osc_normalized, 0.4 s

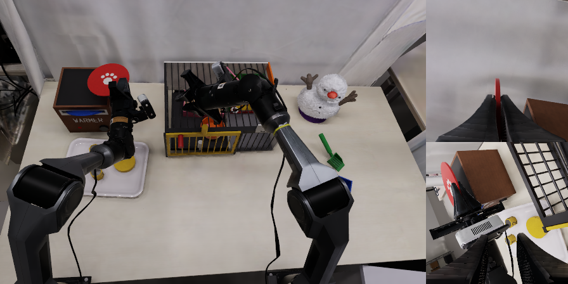R 450 3 277, 31 69 -65, -34 -56 -76, 26. L 558 183 216, 100 8 1, 2 -14 -99, 4. Camera 3 3 867, 48 -11 -87, -3 -99 10

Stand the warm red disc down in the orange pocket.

[0.052, 0.045, 0.023, 0.069, -0.049, 0.038, 0.48, -0.200, -0.194, 0.161, -0.173, -0.009, -0.212, 1.00]
